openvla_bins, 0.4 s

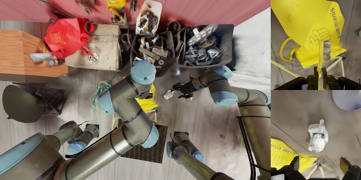R 335 36 639, -35 41 84, 79 62 3, 82. L 41 54 514, 7 35 94, 99 10 -11, 10. Camera 767, -3 9 -100

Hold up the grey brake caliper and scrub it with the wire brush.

129 126 143 128 128 128 239 128 128 128 128 128 128 0
